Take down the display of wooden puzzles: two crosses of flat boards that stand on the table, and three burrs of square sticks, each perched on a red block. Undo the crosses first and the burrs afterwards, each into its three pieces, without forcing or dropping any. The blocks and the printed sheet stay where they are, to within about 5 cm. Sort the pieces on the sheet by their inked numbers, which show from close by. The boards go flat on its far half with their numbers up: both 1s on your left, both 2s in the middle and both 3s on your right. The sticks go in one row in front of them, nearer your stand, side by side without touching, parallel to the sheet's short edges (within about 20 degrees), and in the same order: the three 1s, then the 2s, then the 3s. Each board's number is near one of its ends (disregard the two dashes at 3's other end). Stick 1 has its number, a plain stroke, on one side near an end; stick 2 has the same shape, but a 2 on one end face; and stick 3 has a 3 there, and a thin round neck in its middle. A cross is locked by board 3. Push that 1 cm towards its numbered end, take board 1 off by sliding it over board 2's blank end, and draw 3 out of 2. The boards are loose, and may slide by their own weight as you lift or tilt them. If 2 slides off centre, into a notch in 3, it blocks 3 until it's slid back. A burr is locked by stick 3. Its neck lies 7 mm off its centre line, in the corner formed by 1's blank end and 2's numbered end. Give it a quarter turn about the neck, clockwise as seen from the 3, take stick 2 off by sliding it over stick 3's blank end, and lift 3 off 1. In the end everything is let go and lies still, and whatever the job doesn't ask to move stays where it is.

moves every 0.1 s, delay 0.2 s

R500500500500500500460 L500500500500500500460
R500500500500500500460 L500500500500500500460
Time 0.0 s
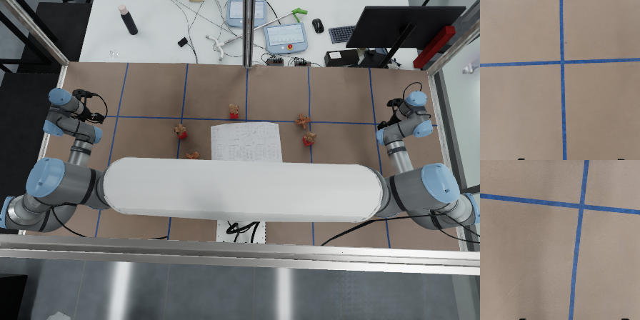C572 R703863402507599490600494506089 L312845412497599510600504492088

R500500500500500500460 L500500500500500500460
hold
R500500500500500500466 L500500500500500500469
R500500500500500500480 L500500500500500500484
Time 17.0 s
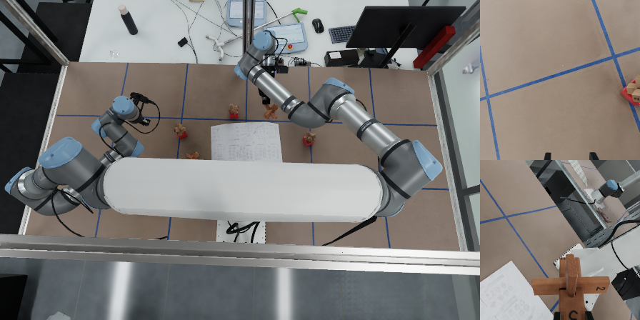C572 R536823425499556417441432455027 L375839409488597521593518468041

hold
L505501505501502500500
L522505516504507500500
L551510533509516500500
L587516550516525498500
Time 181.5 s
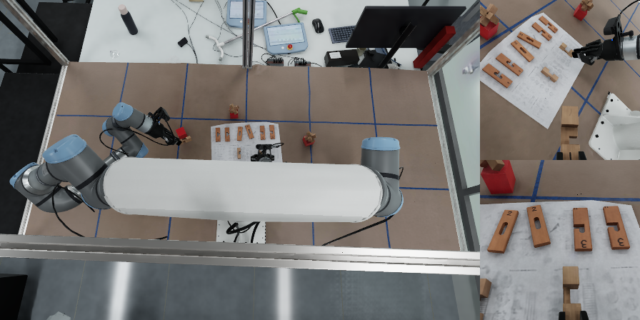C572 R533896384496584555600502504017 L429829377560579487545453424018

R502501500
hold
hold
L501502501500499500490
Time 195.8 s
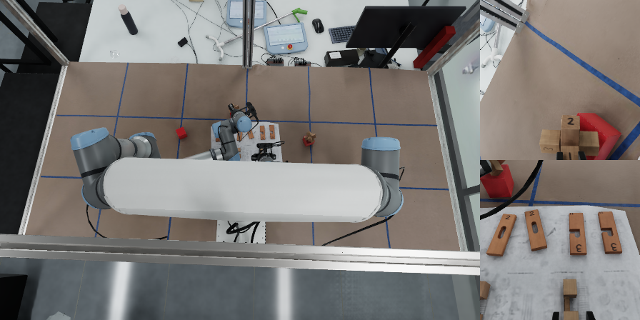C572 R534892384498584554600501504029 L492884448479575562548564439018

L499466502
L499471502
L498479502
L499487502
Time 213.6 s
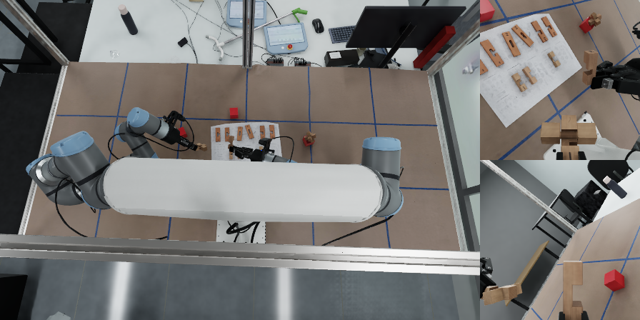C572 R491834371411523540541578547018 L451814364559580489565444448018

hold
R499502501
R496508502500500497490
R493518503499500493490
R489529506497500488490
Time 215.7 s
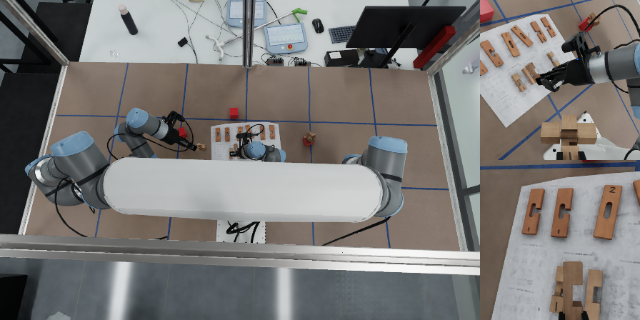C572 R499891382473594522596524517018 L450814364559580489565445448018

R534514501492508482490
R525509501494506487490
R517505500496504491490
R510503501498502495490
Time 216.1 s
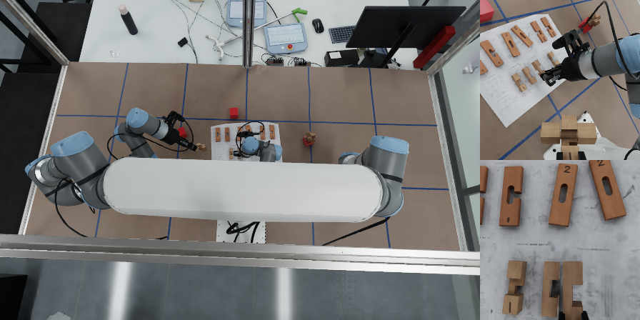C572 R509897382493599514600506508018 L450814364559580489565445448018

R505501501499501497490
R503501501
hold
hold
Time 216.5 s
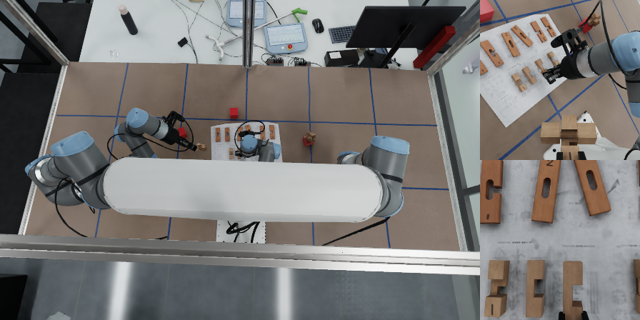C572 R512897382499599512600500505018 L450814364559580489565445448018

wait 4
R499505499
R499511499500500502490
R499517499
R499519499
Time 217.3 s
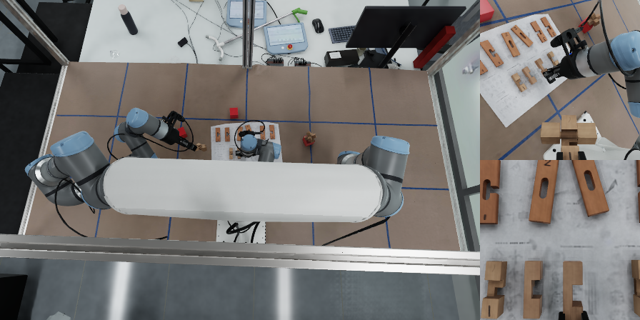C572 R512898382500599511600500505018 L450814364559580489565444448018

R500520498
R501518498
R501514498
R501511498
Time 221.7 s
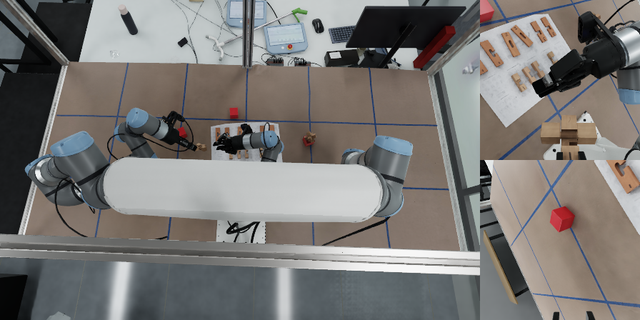C572 R470848379414551507542578454029 L450814364559580489565444448018

R511438479482496527500
R516438477482494527500
R523439475482492527500
R528440473482490527500
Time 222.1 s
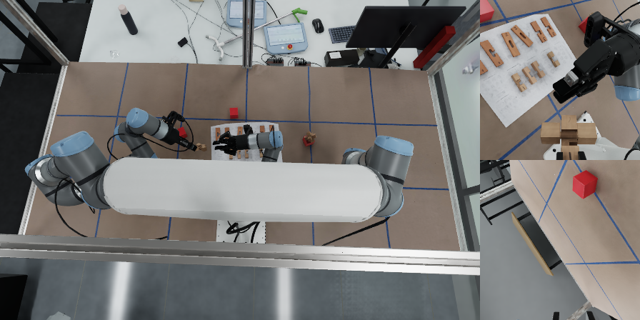C572 R471833374404529500524579443029 L450814364559580489565444448018

R525453478486491521500
R521466483490493515500
R514480490494496509500
R508489495497498505500
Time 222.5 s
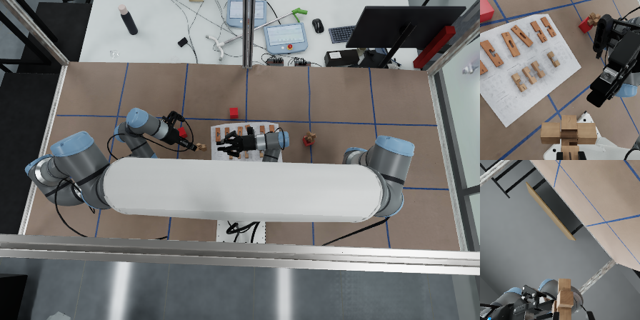C572 R475821368401509492512575435029 L450814364559580489565445448018

R504495499
R502497500
hold
hold
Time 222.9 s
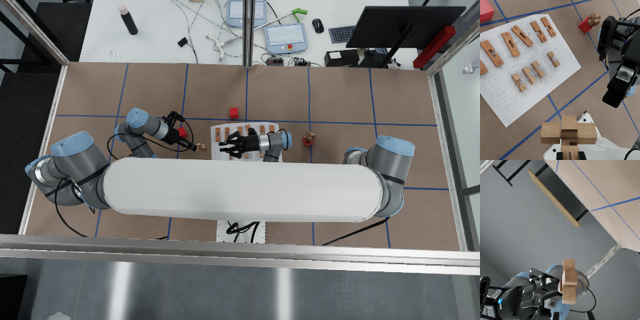C572 R479816365401500488509572432029 L450814364559580489565445448018

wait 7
R494500499
R488501498499499500500
R482501498
R478502497499498501500
R476502496
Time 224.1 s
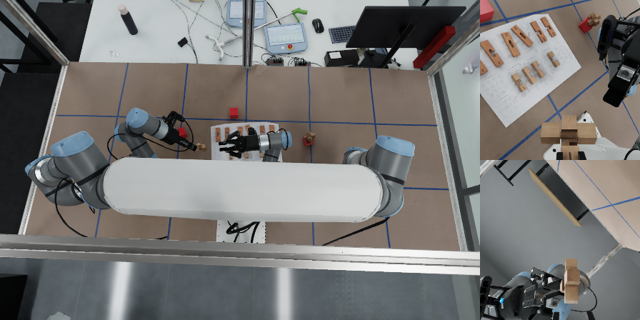C572 R478815366401500488508573432029 L450814364559580489565445448018

R475502495498498501500
R476502495
R476502494
R476501494
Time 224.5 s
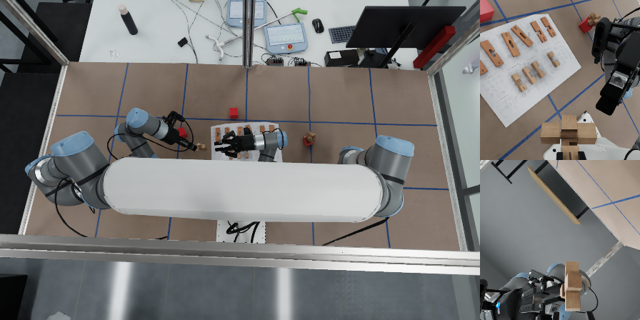C572 R472816366401499487509572431029 L450814364559580489565445448018

R476501494
R481501495
R484501496
R487501497
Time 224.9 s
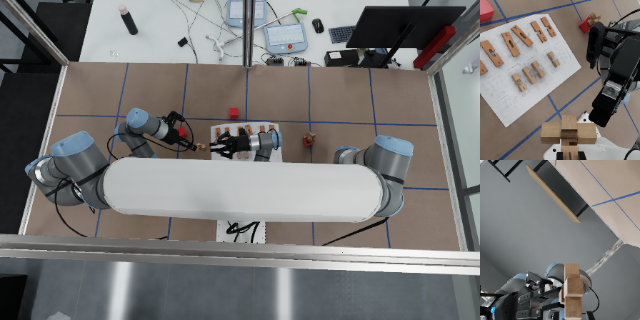C572 R467816365401499486509571431029 L450814364559580489565445448018

R491501497
R493501498
R495501498
R497501498
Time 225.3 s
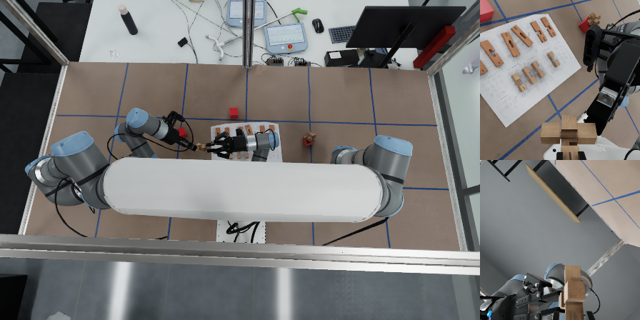C572 R464816364401499486509571430029 L450814364559580489565445448018

R498501498500500500472
R499501498500500500472
R500501499500500500472
hold
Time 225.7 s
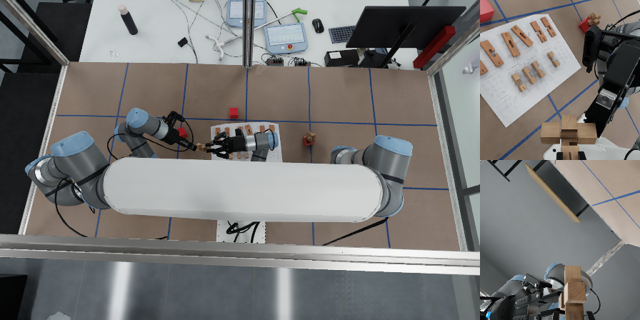C572 R463816364401499486509571431029 L450814364559580489565445448018

R500501500500499500483
R501501500500499500483
R501500501500499500483
R501498502
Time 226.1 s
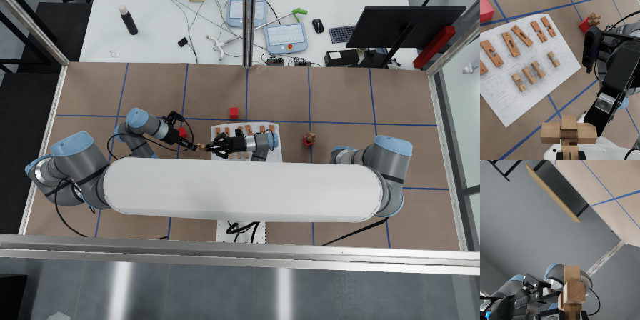C572 R463816364401499486509571431018 L450814364559580489565445448018

R501492511
R501485519
R506484521
R510485521
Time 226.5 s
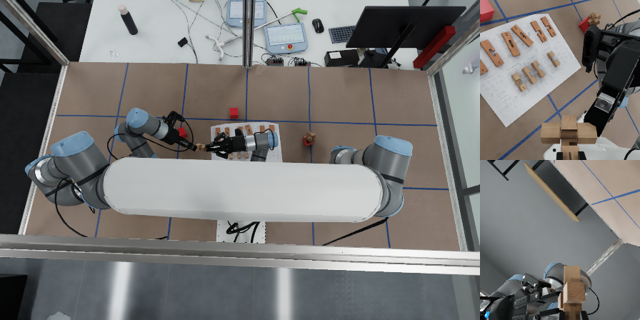C572 R463816364401499485509571430018 L450814364559580489565445448018

R514488518
R515490515
R516491513
R516493511
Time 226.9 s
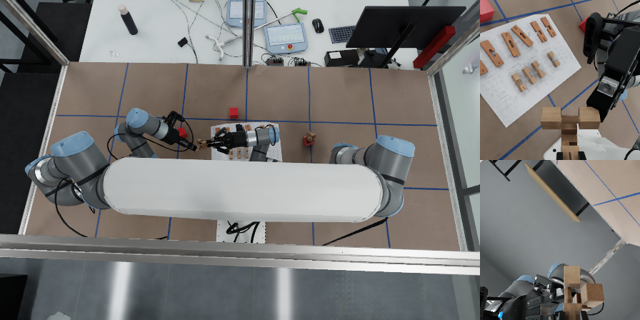C572 R465812369401499485510571430018 L450814364559580489565445448018

R515494510
R514494509
R512495508
R511495507
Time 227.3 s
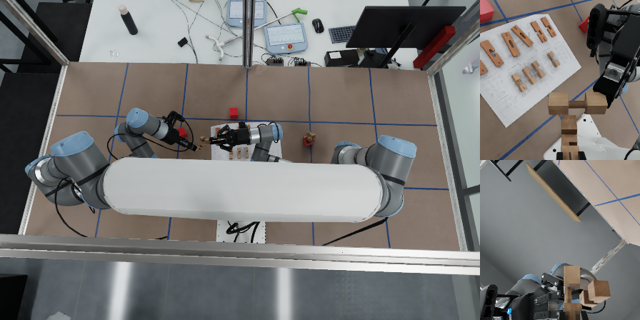C572 R468811371401499485509571430018 L450814364559580489565445448018

R510496507
R510496506
R509496506
R508497505
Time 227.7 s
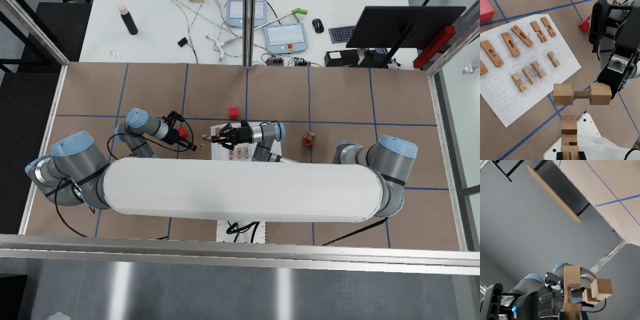C572 R470810373401499485509571430017 L450814364559580489565444448018

R507497504
R504497504501503498490
R501497503502505496490
R499498503503507495490
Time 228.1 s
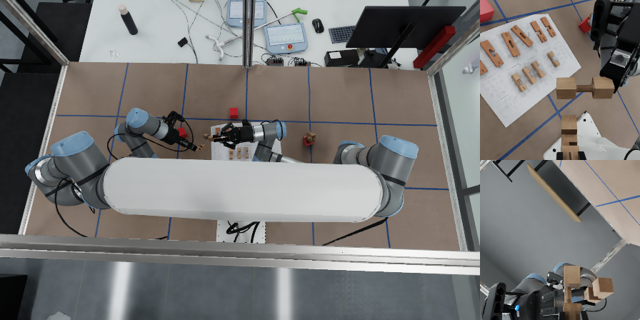C572 R472809374401499485509571430017 L450814364559580489565444448018

R498498502504507494490
R497499502504507494490
R497499502504507494490
R498499501503506495490
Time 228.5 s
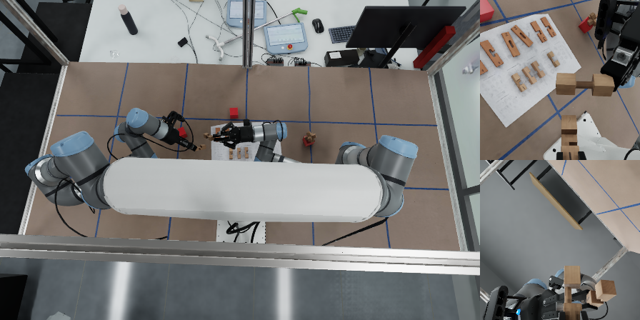C572 R472809374401503490509572431017 L450814364559580489565444448018

R500500501504507494490
R502501501506508492490
R504501501507509490490
R504501501507509490490
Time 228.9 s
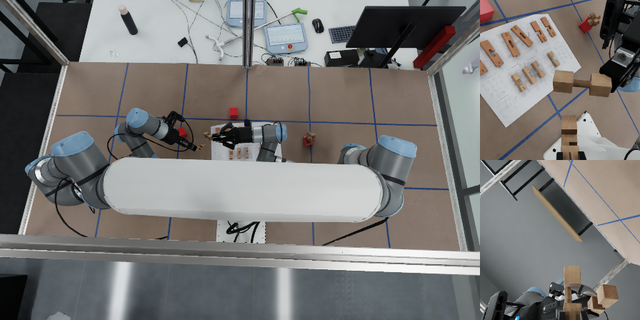C572 R471809375400507495509574433017 L450814364559580489565444448018

R505501501506507491490
R505501501505506492490
R505501500504505493490
R505501500503504495490
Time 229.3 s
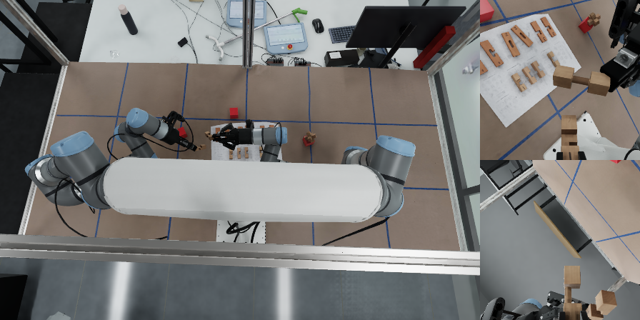C572 R472809375401516503510576436017 L450814364559580489565444448018

R504500500502502497490
R503500500
hold
hold
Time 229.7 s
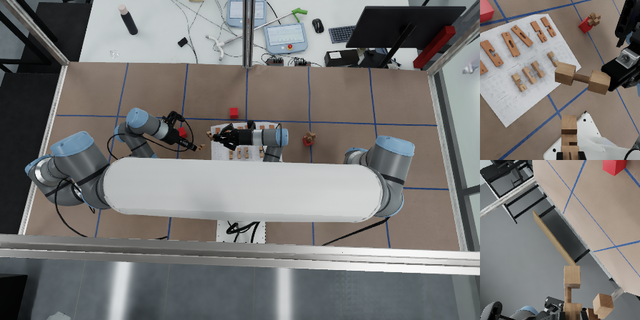C572 R472810375402521507512577438017 L450814364559580489565444448018

hold
R501504502501501498490
R503518507504504494490
R507539513508507488490
R514566520514510480490
R525592525519511471490
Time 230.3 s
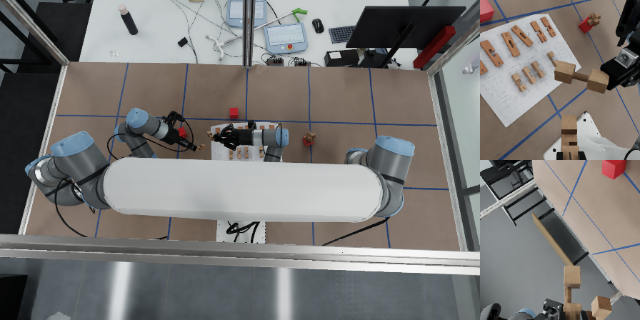C572 R473811375403523508513578439017 L450814364559580489565444448018

R539616528525511461490
R535596522521508467490
R551608520524506460490
R568616518527502454490
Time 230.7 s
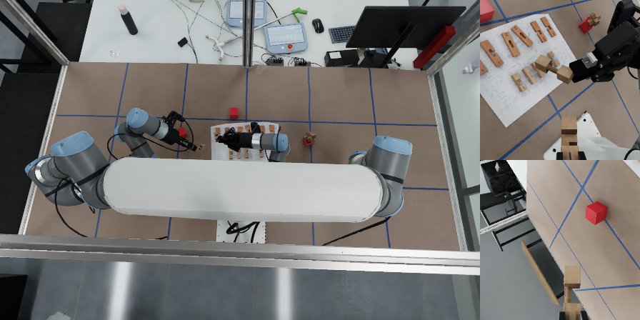C572 R478831381411541521526581448017 L450814364559580489565444448018

R558593513522501462490
R577601511525497454490
R593602508527492448490
R577580506521493457490
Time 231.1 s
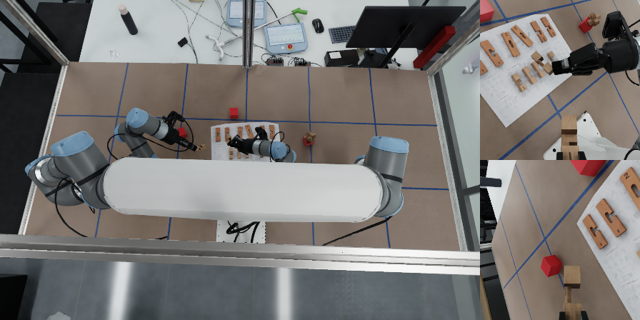C572 R491856385431564534552576462017 L450814364559580489565444448018

R591579504523489451490
R599572502522485448490
R606567500522482445490
R605557499520480446490
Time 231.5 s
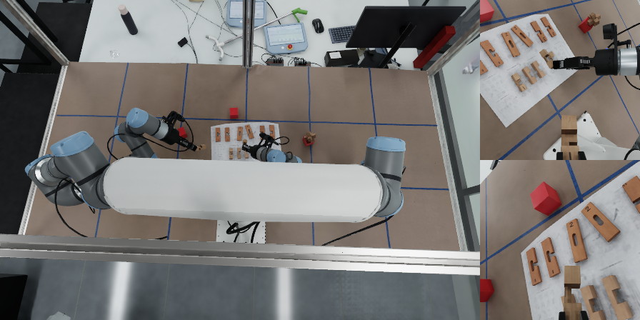C572 R512878386458579544580555478017 L450814364559580489565444448018

R593544498516481452490
R571530498511485463490
R546518499507490476490
R527509499504494486490
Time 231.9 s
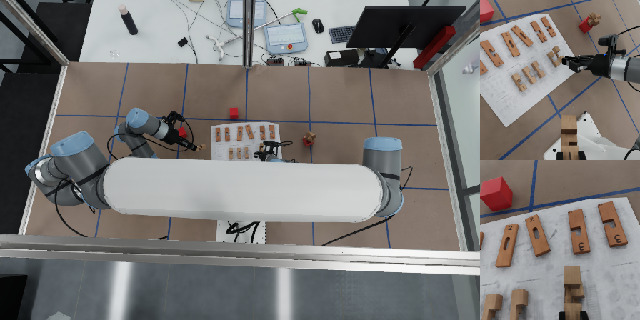C572 R536893384487584552599517497017 L450814364559580489565444448018

R513504500502497493490
R506502500501499497490
R502501500
hold
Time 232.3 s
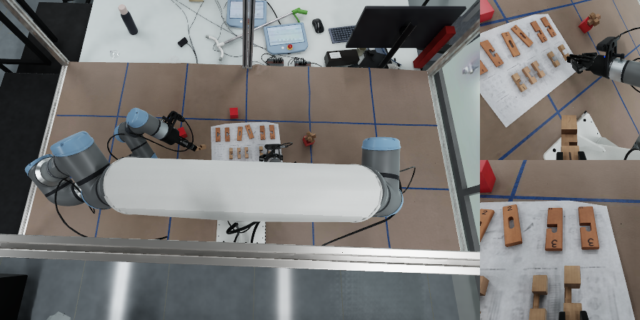C572 R545896384497583555600501504017 L450814364559580489565444448018

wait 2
L501502502
L502507506500498501490
L504516513501496502490
L507528521502492504490
L510540529503489506490
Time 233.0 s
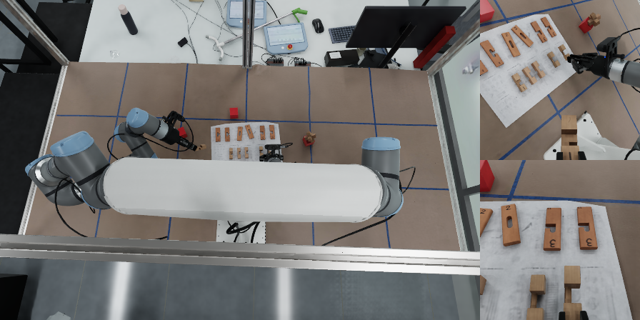C572 R545896384498583555600500504017 L451814364559580489565445448018

L512552536504486508490
L514562541505484509490
L514572545506482511490
L515580547508480512490
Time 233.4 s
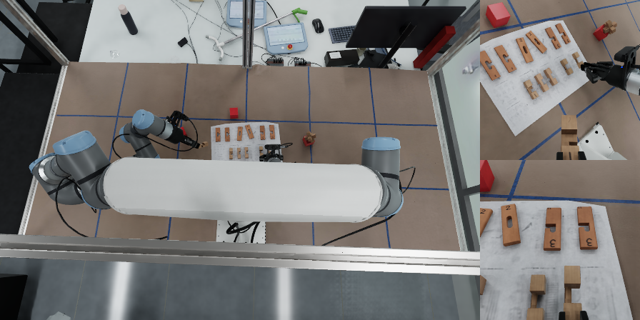C572 R545896384498583555600500504017 L453823371556582496572449453018

L515586547509479514490
L515591545511478514490
L514593542513478515490
L514593537515478515490
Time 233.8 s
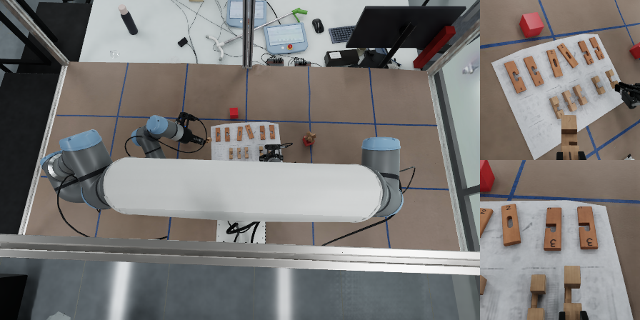C572 R545896384498583555600500504017 L457841382548587510583459462018

L514591531517479515490
L514586525519480515490
L515581517521482515490
L517573510523484514490
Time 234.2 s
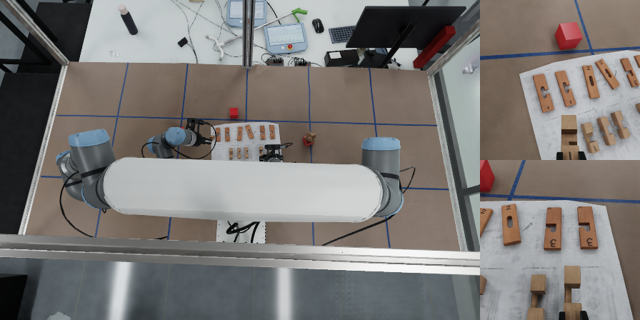C572 R545896384498583555600500504017 L461863391534590529593473474018

L518565502524486513490
L521557495524489511490
L523548488525491509490
L524539483524493508490
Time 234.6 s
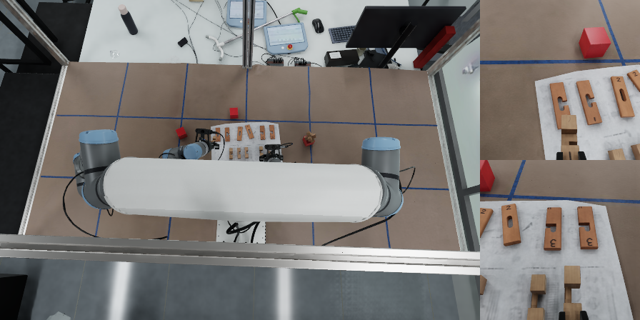C572 R545896384498583555600500504017 L464882395518585549598488485018

L526531478524495506490
L526524475522497505490
L526517473521499504490
L524512473518500503490
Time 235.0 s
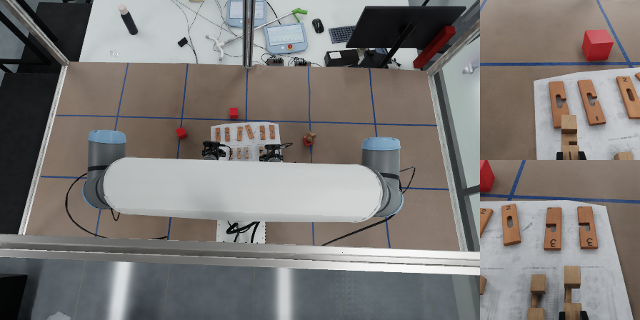C572 R545896384498583555600500504017 L470892391509574566599497490018

L522508474516500502490
L518505478513501501490
L514503483509501501490
L509502489506501500490
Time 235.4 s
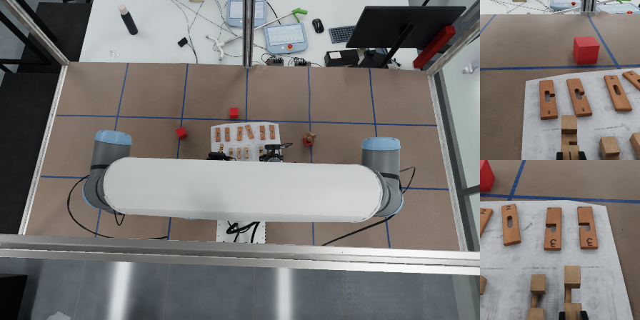C572 R545896384498583555600500504017 L475895386507564576600500490018

L506502493503500500490
L503501496
L502501498
L501501498
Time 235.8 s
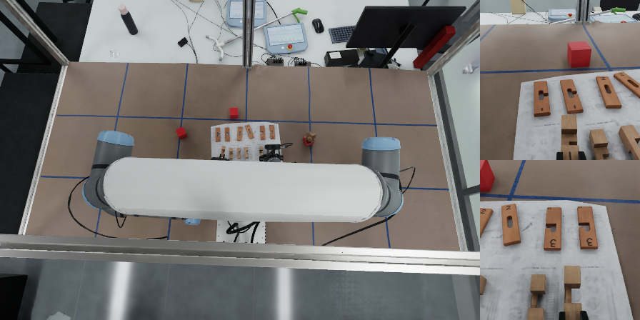C572 R545896384498583555600500504017 L478896382507558581599501490018

hold
hold
hold
hold
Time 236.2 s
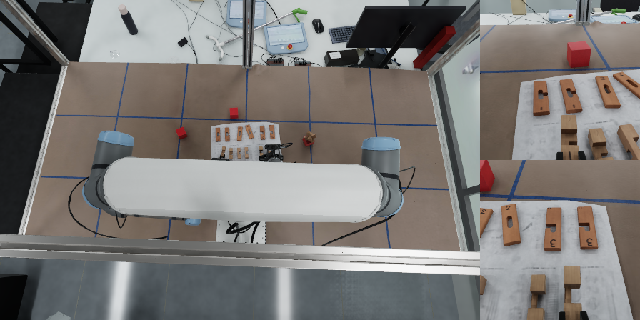C572 R545896384498583555600500504017 L478896382507558581600501490018

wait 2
R500506500499499500490 L500505503500498500490
R500511500499498501490 L500510506499495500490
R500517500498497501490 L500516508499492501490
R501519499498497501490 L500517509499491501490
R501519500498498501490 L500517508499493501490
R501518500 L500516505499495500490
